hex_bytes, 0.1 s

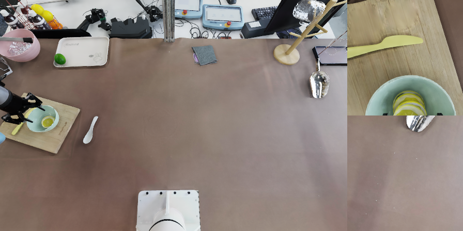R 819 538 169, 6 100 2, 96 -7 26, 88. L -625 697 263, 0 100 0, 56 0 83, 66. Camera 795, 0 94 35, 100 0 0

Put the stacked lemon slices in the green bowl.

8008008008008008000007FF7FC772800800800000
